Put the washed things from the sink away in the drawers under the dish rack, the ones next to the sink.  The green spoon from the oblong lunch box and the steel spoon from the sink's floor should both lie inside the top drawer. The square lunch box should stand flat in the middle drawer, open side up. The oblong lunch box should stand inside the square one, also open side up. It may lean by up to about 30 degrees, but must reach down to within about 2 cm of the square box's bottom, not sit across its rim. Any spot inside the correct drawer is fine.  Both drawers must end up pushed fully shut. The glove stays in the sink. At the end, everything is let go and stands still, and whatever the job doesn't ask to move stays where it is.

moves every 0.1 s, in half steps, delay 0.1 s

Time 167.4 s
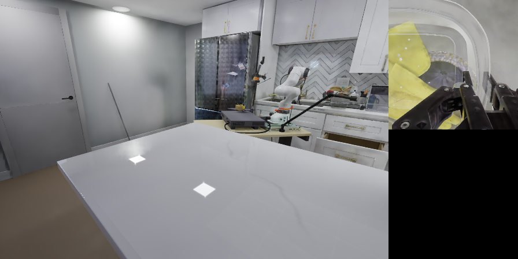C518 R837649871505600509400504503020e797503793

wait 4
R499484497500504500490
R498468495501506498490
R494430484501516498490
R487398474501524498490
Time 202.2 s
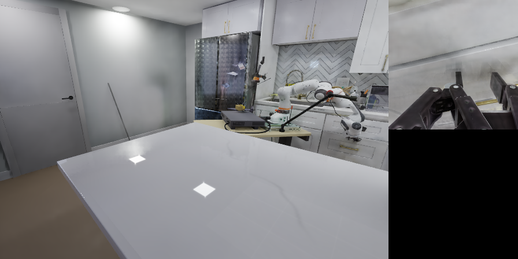C518 R912671698552561559562521424040e805543688

R534510489505510494500
R528510486505510494500
R528510486505510494500
R528510486505510494500
R528510486505510494500
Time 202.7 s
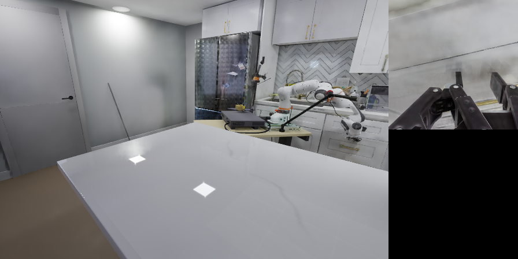C518 R913671698553561559561521424040e806544688

R526508487503508493500
R521506492502504495500
R516500499
R513496501
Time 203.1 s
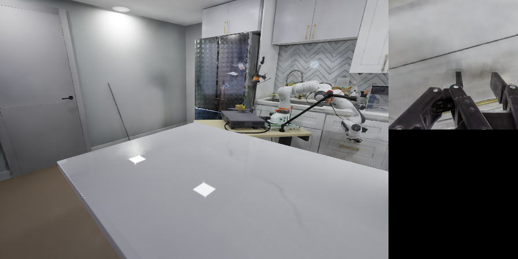C518 R915673696556559558559521422040e806547688

R509494504
R508494506
R507494508
R506494507
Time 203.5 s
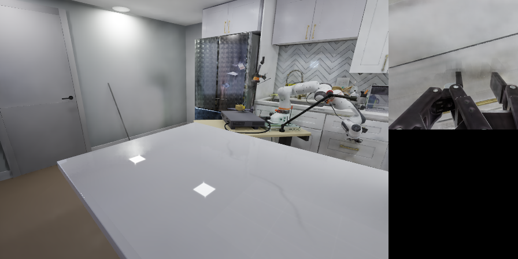C518 R915673696557559558559520422040e805547688

R506494507
R506494507
R506494507
R506494507
R506494507
R486478487
R466464465
R441446440
R417432418
R406434417
R398442429
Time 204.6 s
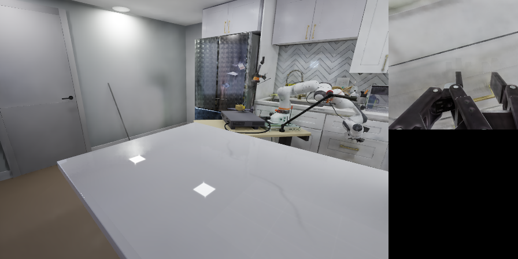C518 R913666687559556558558520421040e803544686

R409460454498496505500
R423474476497494507500
R436486491497494507500
R444490498497494507500
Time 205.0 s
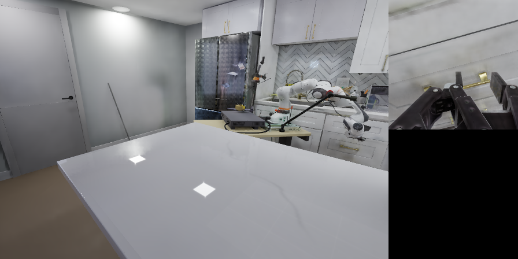C518 R908662681560555558558520421040e798540683

R448492498497494507500
R450492495497494507500
R451492493497496507500
R451492491497496507500
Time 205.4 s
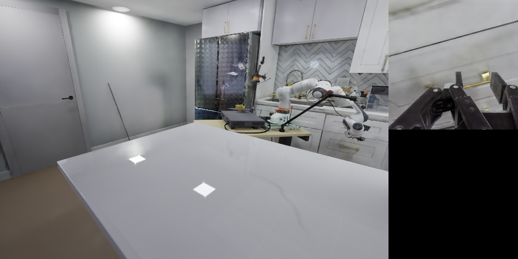C518 R907662682560556558558520421040e798538683

R457492493497496507500
R467492500498496505500
R480496506
R489500510
